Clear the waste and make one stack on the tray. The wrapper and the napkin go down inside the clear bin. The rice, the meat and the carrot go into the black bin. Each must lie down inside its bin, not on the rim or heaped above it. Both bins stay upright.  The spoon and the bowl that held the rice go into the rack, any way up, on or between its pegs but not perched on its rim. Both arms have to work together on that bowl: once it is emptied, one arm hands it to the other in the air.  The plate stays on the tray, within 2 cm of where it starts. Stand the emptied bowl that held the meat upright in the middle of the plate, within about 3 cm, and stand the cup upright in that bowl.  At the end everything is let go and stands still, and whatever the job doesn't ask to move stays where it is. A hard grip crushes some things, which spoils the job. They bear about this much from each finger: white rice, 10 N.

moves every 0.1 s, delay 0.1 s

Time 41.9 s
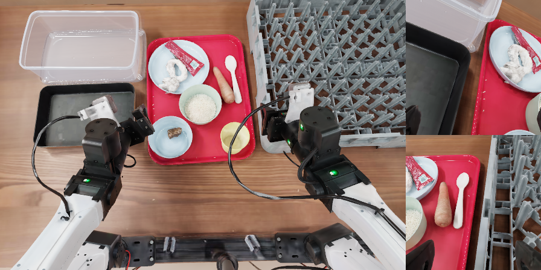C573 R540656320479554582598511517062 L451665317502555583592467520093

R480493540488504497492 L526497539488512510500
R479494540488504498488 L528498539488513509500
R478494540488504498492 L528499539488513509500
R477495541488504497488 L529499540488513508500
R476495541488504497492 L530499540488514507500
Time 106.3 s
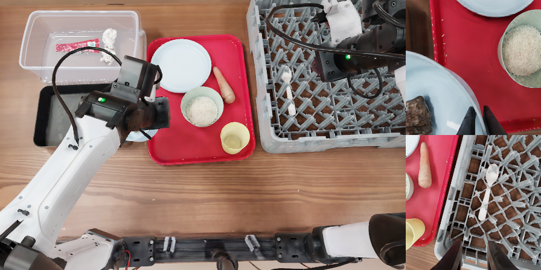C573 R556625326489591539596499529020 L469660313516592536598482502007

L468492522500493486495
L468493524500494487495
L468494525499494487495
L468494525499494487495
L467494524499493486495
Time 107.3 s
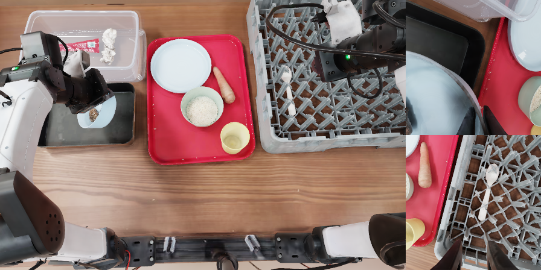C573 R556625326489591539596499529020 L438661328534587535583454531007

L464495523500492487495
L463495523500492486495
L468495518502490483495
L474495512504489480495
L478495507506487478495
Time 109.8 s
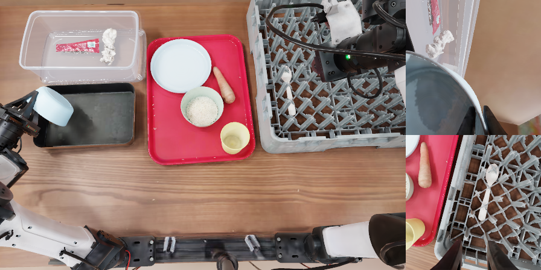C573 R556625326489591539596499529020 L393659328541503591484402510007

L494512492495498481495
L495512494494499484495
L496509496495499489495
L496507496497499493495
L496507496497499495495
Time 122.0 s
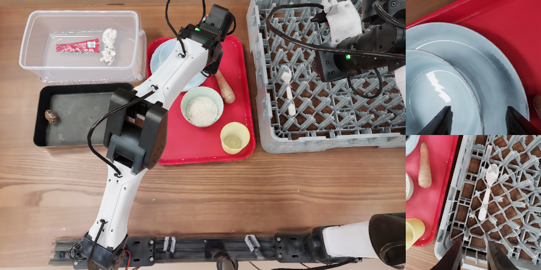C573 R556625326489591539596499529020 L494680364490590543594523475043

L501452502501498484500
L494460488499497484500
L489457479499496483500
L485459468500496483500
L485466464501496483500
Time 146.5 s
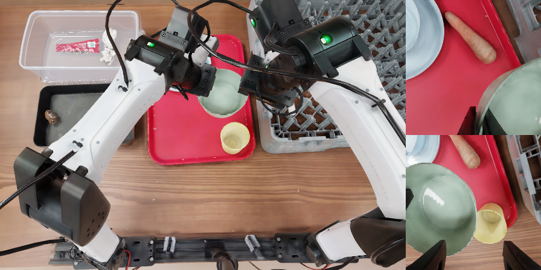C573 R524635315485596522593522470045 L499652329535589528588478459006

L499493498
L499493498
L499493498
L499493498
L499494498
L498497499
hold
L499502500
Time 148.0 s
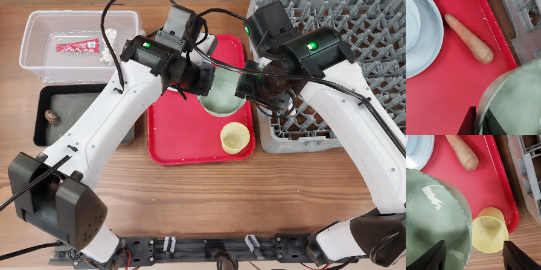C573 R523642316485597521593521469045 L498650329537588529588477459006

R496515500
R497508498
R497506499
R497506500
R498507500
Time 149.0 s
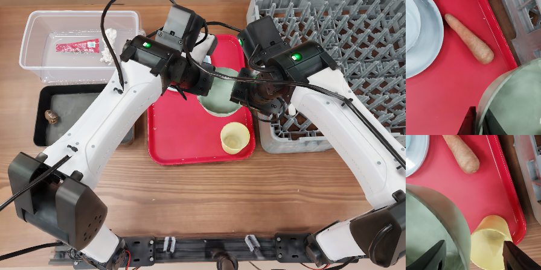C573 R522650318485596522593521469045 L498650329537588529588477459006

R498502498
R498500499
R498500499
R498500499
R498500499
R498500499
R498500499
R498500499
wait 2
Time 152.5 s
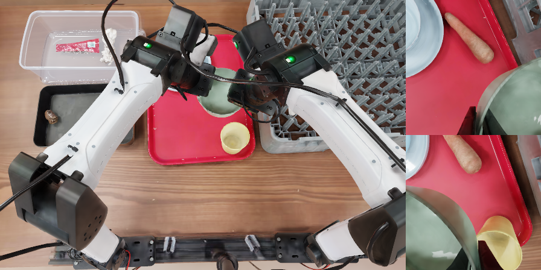C573 R520652318485596522592522466005 L498650329536588529589477460006

R502498498500496500496 L500499500500501500539
R501497499 L499500501501500501523
R500497500 L502500500
R500497500500503502497 L503500499
R499497499500504502497 L503500499
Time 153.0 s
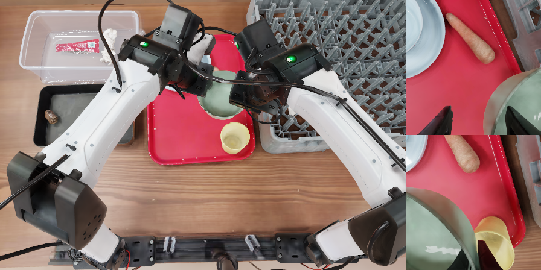C573 R521652318486597521594520473004 L498650329537588529588476460043

R499497500499504502497 L503500499
R499496500500504502497 L503500499
R499496500500504502497 L503500499
R498496501500504502497 L503500499
R498496501500504503497 L497489496
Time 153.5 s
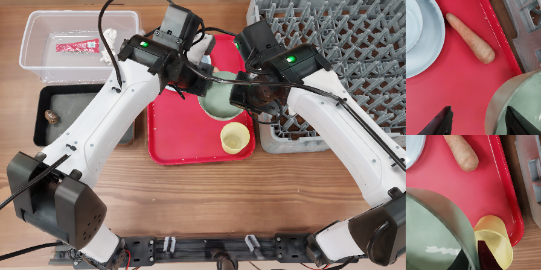C573 R521652317486597521594519473004 L498650329537588529588476460043

R498496502500504503497 L492479492
R498496502501504503497 L489469491
R498496502501504503497 L488460491504500499500
R498496502501504502497 L486453491505500498500
R498496502501504502497 L484452491505500498500
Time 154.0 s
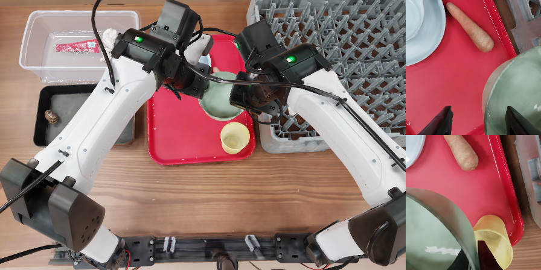C573 R521652317486597520594519473004 L495645325535590525589477460043

R512496505501504503497 L490464495505500498500
R525497508500504503497 L495478497504500498500
R535496510501505503497 L498488498
R536493510502503503497 L498491497
R534492509503502503497 L505501503503495501500
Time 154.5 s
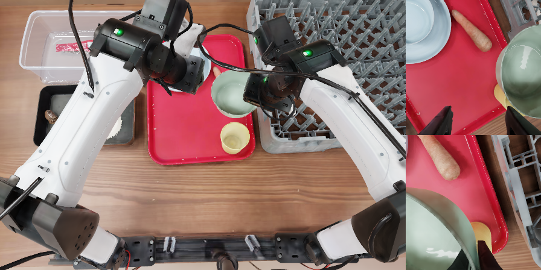C573 R531654320488597519594518470004 L492636324536589528589477460043

R534492510503501503497 L511512508503490502500
R534493509503501503497 L514523512503484504506
R534493509503501504497 L516535508499482507506
R534493509502501504497 L515542510498480508505
R534492509503501503497 L513545512498478509500
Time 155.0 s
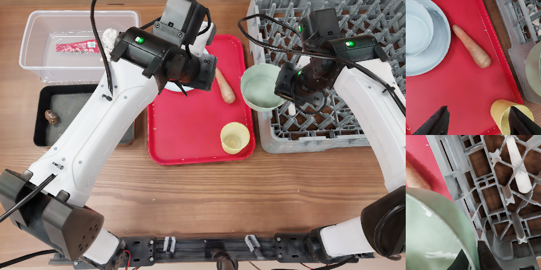C573 R548654324487597519593518468004 L499640329532587537592480467049

R534493510502500503497 L511544513499477509500
R533493512502500503497 L511542513500477509500
R533493514503500503497 L511541513501477509506
R533494518503501503497 L512538515502478508506
R534495517503501503497 L514533517504478507505
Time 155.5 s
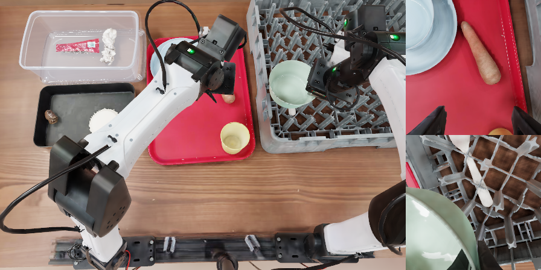C573 R564654325487597519593519468004 L506657334514591540599490489054

R534495518503501503497 L516527520506478506500
R535495518503501503497 L516526520506478506500
R535494519503501502497 L516527519506478507500
R532500517503501502497 L507531515505479507500
R526505516503501502497 L501531513505482506500
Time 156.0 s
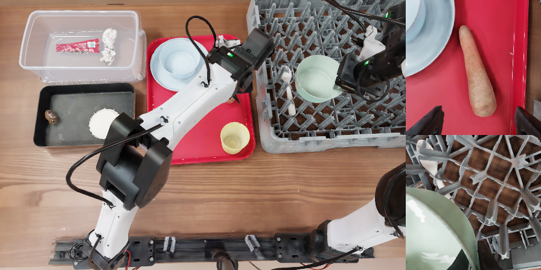C573 R581655329486597519592520467004 L514671341497590544599498511057

R516505513503501503497 L496523509505486505500
R508507514504501502497 L496510506505491503500
R502508513505502502497 L499500505505494502500
R499512509503503503497 L500498503504496501500
R498516503500504503497 L500498502503497501500
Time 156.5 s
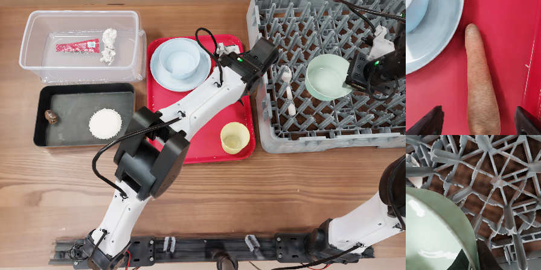C573 R587659332486597522593520469004 L514679343489589544598501522057

R498510504500504503497 L500499501503497502500
R499509504500504503497 L500499501503497502500
R499509505500504503497 L500499502503497502500
R498512504500504503497 L500499501503498502500
R498513504500504503497 L500500501503498502500
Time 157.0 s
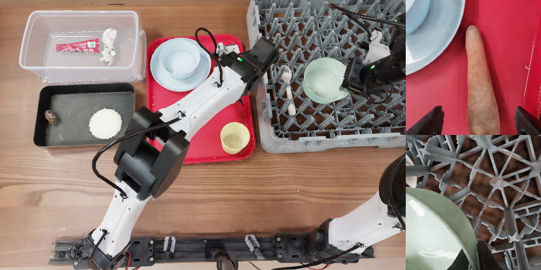C573 R587663332486597522593520470004 L514678343489589545597501523057

R498513503500504503497 L500500501502498502500
R498509503500504503497 L500500501502498502500
R498506503500504503497 L500500501503498502500
R498504504500504503497 L500501500502498502500
R498504504500504503497 L500501500502498502500
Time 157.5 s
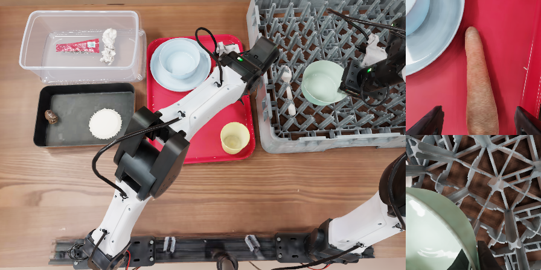C573 R587665332486597522593520470004 L514678343489589545597500523057

R498504504500504503497 L500501500502498502500
R498504504500504503497 L500501500502498502500
R498504504500504503497 L500501500502498502500
R499504503500504503497 L500501500502498502500
R499504502499503502497 L500501500502498502500
R499504501
R499504501
R499504501
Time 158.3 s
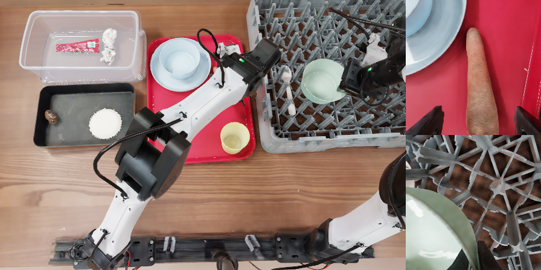C573 R587665333485596523592522468004 L514678343487588546597501524057

R499504501
R499504501
R499503501
R500503501
R499503501
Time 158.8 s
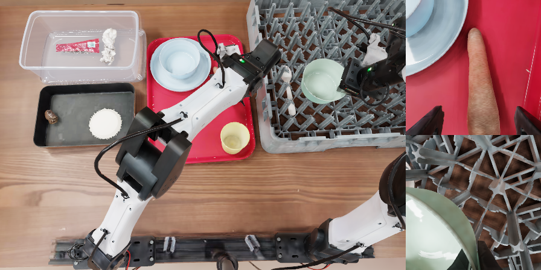C573 R587665333485596523592522467004 L514678344486587547597502525057

R499503501
R499503501
R499503501499500501540 L501512500
R499504501499500501540 L501524500
R500501501500500500526 L499535501
R500495501 L493544498497501503500
R500494501 L492544497496501503500
R500494501 L490539497496500503500
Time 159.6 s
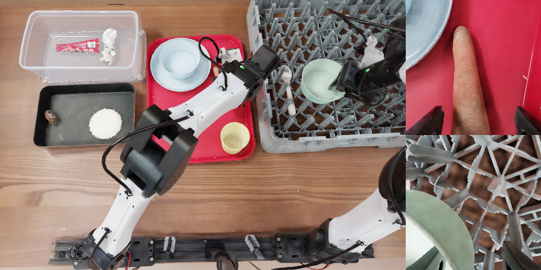C573 R586668333484596521591523466044 L516686346489586549597499525057

R501480502 L490526497497500502500
R501466504 L490516497497501502500
R502452508 L490512495497501502460
R503446513505500498500 L491512494496501502460
R501449509504500499500 L493512495496501502464
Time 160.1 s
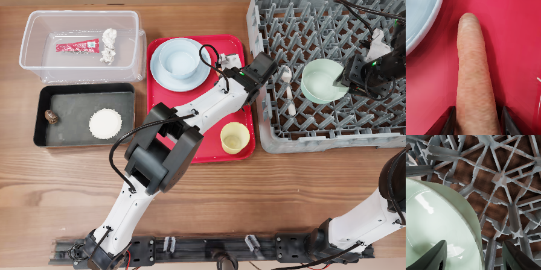C573 R586659333483597519591523466044 L516691347488586550597499525034

R499453506503500499500 L494512496495501502469
R493458496503500499500 L494512498495501501469
R488462487503500499500 L495512500496501501469
R482469476503500499500 L497497500496501501490
R478467470506499498500 L499483502496501501490
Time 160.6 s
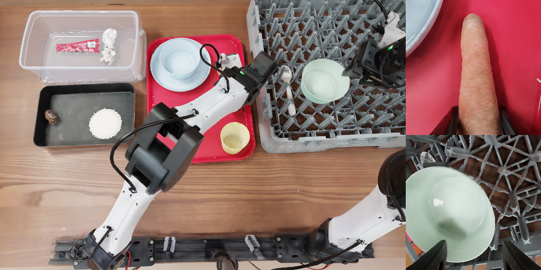C573 R585647331483597517591523465044 L516691347487586550597500525032

R483472475506500498500 L500472503497501500490
R491480486504500498500 L502467506
R496490494 L501470505
R497494495 L499479503
R497494495 L499481503
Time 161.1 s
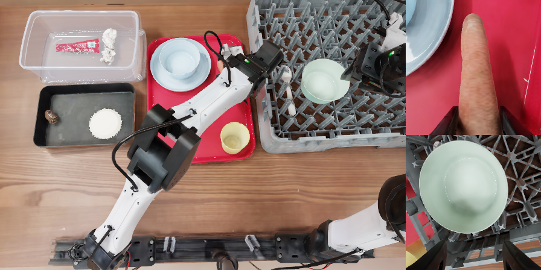C573 R581640326483596522591524466044 L516683347485587547597504525032

R498494495 L498480502
R498493496 L499479503
R498493496 L499480502500501497490
R498493496 L499481502500501497490
R498493496 L499481502
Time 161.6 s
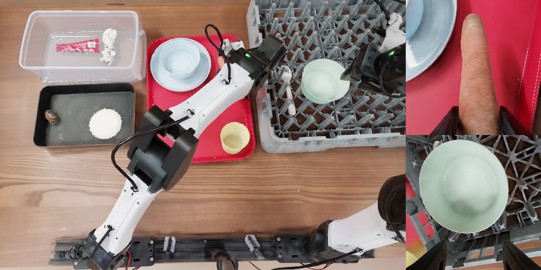C573 R580641325483596521591524466044 L516679347484587546597504525032

R498493496 L499479503501501497490
R499493496 L499480503501501497490
R500493496 L498484501
R500494497 L498485502
R500494498 L498486502
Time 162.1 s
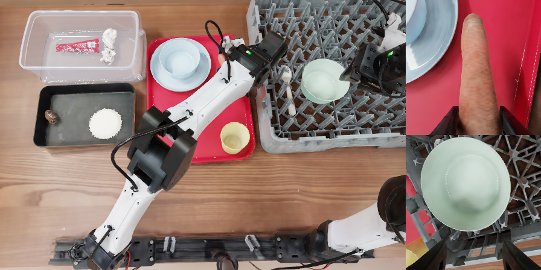C573 R580640325483596521591524466044 L516677347485587546597504525032

R500495498 L498486502
R501495498 L498486502
R501495498 L498487502
R501495498 L498487502
R501495498 L498487502
R501495498 L498487502
R501496498 L498487502
R501497499 L498488502
L498488501
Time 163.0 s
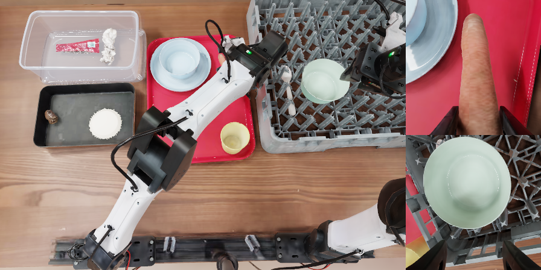C573 R579639325483596522591524466044 L516676347485587547597503525032

L499488501
L498488501
L498488501
L498488501
L498488501
L498488501
L498488501
L498489502
L497491502
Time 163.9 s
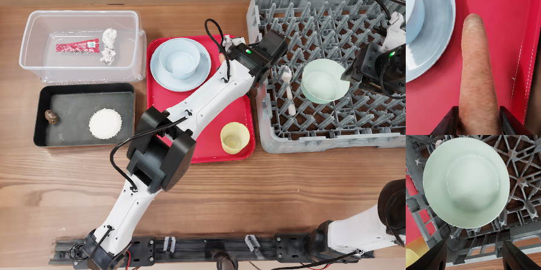C573 R580639324484596522591523466044 L517675347486588546597502524032

L498496501
hold
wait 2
R488504493504498498505 L499485500
R477508486508497497505 L499471500501499499490
R467510479511495496508 L501458504506499496490
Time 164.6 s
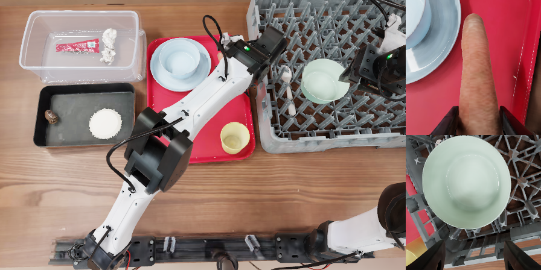C573 R578640324485596524592523468047 L515672346486588545597503524032

R466508477512496495506 L502455505508498493490
R468511477511497495508 L491460500505497496490
R469513478510498495506 L481463498502497497490
R470515479509499495508 L470476496499496500490
R471515479509499495506 L464487495496496502490
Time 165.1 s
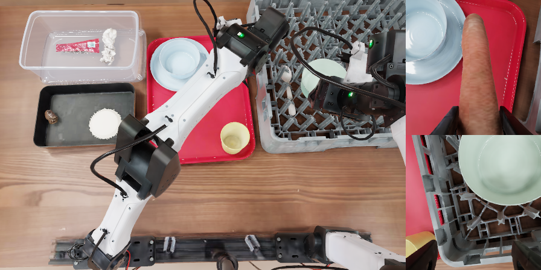C573 R562644314488591541596521482060 L512656346489586549597498526032

R472515479510500495508 L460498490494497503490
R473515480510500494505 L460507488493499503490
R474514481510500494508 L460508487495499502490
R475514482511501494506 L461505489497500500490
R475515482511502494508 L461503489497500500490
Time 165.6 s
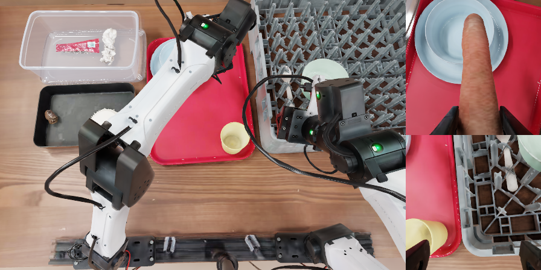C573 R547649304489584553598517495073 L495652343485588544595501531032

R476514482512502494505 L462504489497500500490
R477514483512503494508 L462506489
R478513484513504494506 L463508488497500501490
R479512485514504494508 L462507488497500501490
R479511486515504494505 L463507489497500500490
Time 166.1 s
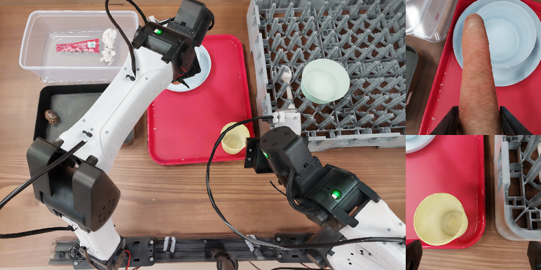C573 R532655294488576564599510506085 L477650338485589543594500533032

R479510487515505494508 L462507489497500500490
R478511487515505494506 L463507489497500500490
R484515500515505495505 L463507489497500500490
R489518512515504496500 L464508489497501500490
R500514513510504495500 L464508489497501500490
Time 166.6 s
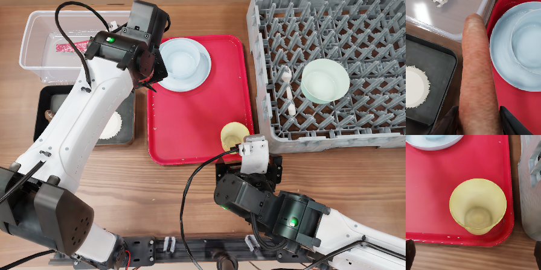C573 R519660289489564576599504511095 L460648334484590541593500537032

R505510506505503493500 L464508489497501500490
R504503503503502495500 L464509489496501500490
R502502503503501497500 L464509489496501500490
R502502502502501497500 L464509490496502499490
R502503502502501497500 L465509490497502499490
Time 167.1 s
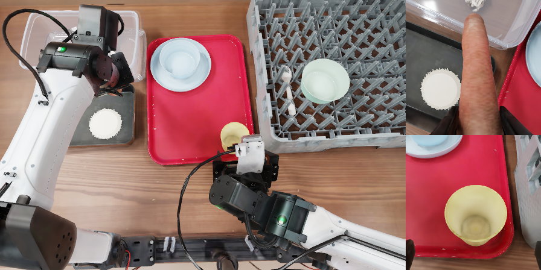C573 R519662291492560580600501509096 L442647329482590539592501540032

R502503501501500497500 L465508490497502499490
R502503501 L466509490497502499490
R501504501 L466509490497502499490
R501504501 L466510490496502499490
R502504501 L466511491497502498490
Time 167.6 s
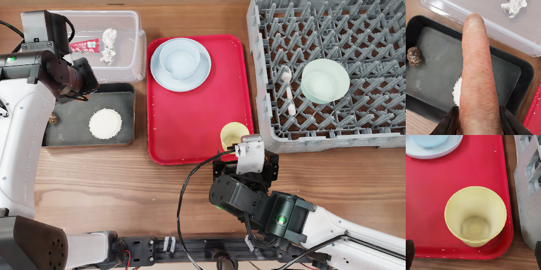C573 R519662291493559580600500509096 L424646325481591538590501543032

R502504501 L466513491497502498490
R502504501 L468519491497502498490
R501504501 L470524492497502498490
R501504501 L476534493496502498490
R501503501 L480541494496502497490
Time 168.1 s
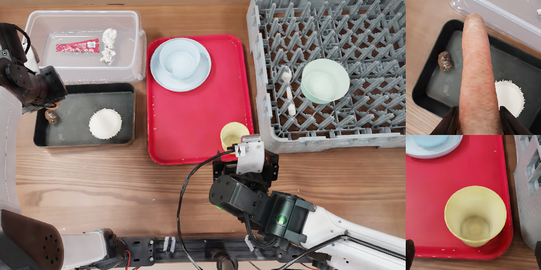C573 R519662291493559580600500509096 L408649321479591536589502546032

R501503501 L488549495495502497490
R501503501 L494555496494501496490
R501503501 L500560497494501496490
R501503501 L503564497493500495490
R501503501 L505564496493499495490
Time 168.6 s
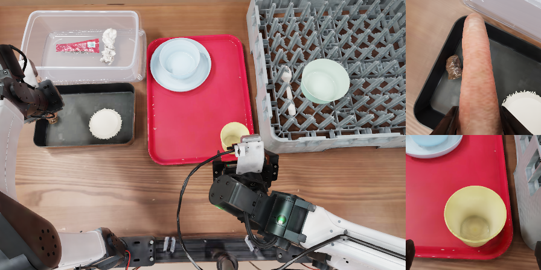C573 R519662291493559580600500509096 L401662320478590537588502547032

R501502501 L505561496493499495490
L505548495494499496490
L505544494494498496490
L504540495495498496490
L505542495495498496490
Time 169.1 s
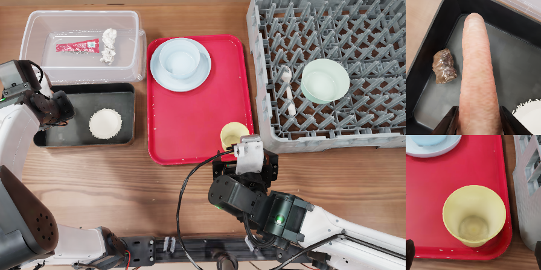C573 R519663291494559580600499509096 L402676320479591535588502547032

L505541493494498496490
L505533493495498496490
L505529493495498496490
L504528494496498497490
L504530494496498497490
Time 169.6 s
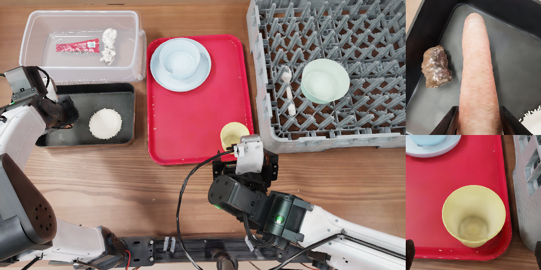C573 R519663291494559581600498509096 L402682321479592534588502547032

L505532492495498496490
L505531492495498496490
L505531492495498496490
L505527492495498496490
L505525492495498496490
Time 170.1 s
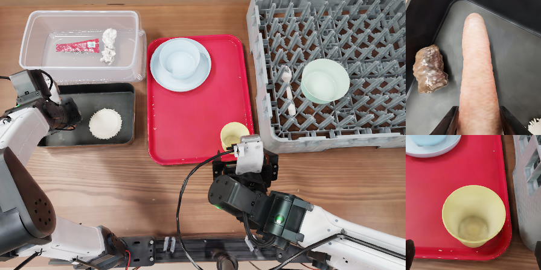C573 R519663291494559581600498509096 L402685321479592534588502547032

L505522493496498497490
L505522493496498497490
L505522492496498496490
L505521492495498496490
L504521493496498496490
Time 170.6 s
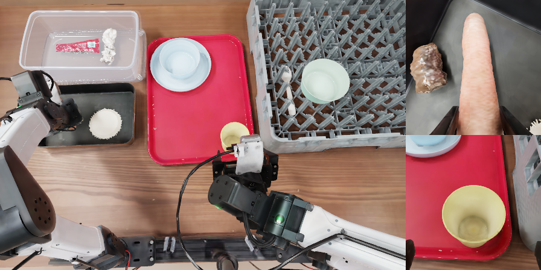C573 R519663291494559581600498509096 L402686320479592534588502547032

L504521493496498497490
L504521493496498496490
L505521493496498496490
L505521493495498496490
L505521493495498496490
L505521493496498497490
L505520493496498497490
L505520493496498497490
L505520493496498496490
L505520493496498496490
L505520493496498497490
L505520493496498497490
L505520493496498497490
L505520493496498496490
L505520493496498496490
L504517494496498497490
L504514495497499497490
L503513496497499498490
L504513496497499498490
R500513501 L504513496497499498522
R500526503 L504513496497499498522
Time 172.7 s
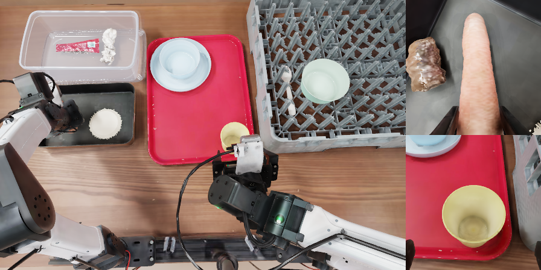C573 R519663291493559581600499509096 L402688320480592533588502548033

R502535507 L504513496497499497518
R503535512 L504513496497499497500
R502525519498500497500 L502497498498499498500
R500517523498498497500 L502481500
R498509526498497498500 L500465504
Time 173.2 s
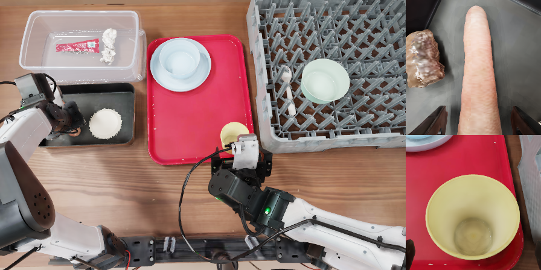C573 R519674297495557582600500506096 L403689318482594529588502548052

R496506527497496498500 L495450513504500501500
R495504517497496498500 L495444511506500502507
R490498510498495500500 L497446503505500502507
R488493506499496502460 L499452492504500501516
R488492506500497503460 L499455486504500501514
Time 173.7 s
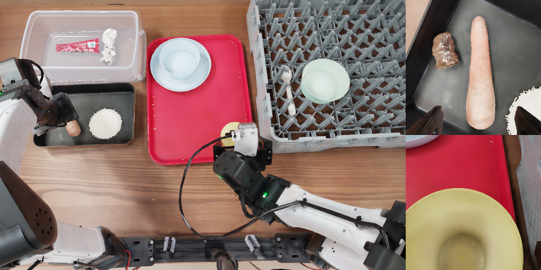C573 R521678304497559581600496507086 L403674316483595527588503548061

R490492506500498503460 L498457481504500501519
R490492505500499503460 L499458480504501501513
R490492506500499504460 L500458480504501501519
R491492506500499504460 L501459480504502501514
R490479506500499504490 L500470489504502501506
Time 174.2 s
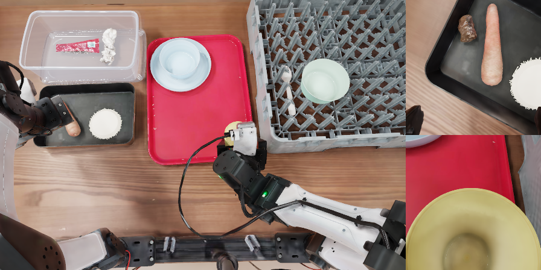C573 R520678304496559581600495508073 L403660306482595526586503550093

R489466506500499504490 L499481499504503501500
R483458516501498505490 L500491503503503500500
R475454527503497508490 L500494503
R474459532503496506490 L500494502
R475466531501495504490 L500494502
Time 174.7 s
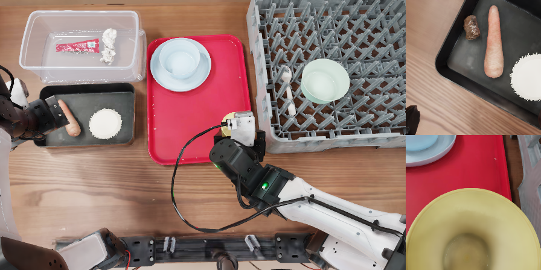C573 R517668308496559581600496508073 L403655304481594529587502550096

R475473531499495502490 L500494503
R475473532499494502490 L500494503
R473473533500494502490 L500494502
R473473534500494502490 L500494502
R480481523500495502490 L500494502
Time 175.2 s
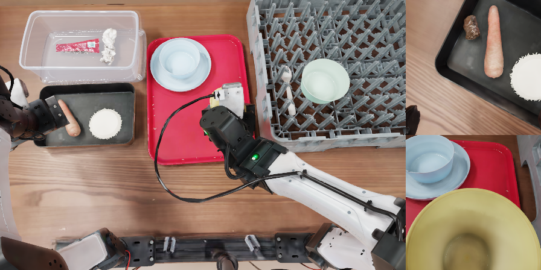C573 R510660321493559580599497511073 L403655304481594529587502549096

R482483522500495503490 L500494503
R482483521500496503490 L500494503
R481482524500496503490 L500494502
R485484517500496503490 L500494502
R487486515500497503490 L500494502
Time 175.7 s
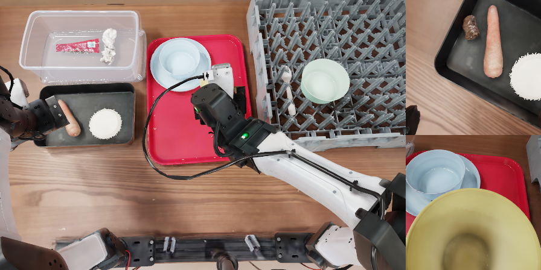C573 R505656329491559580599497514073 L403655304482594529587502549096

R487487514500497502490 L500494502
R487486514501497503490 L500494502
R488486513501497503490 L500494502
R489486513500497503490 L500494502
R489486513500497503490 L500496501
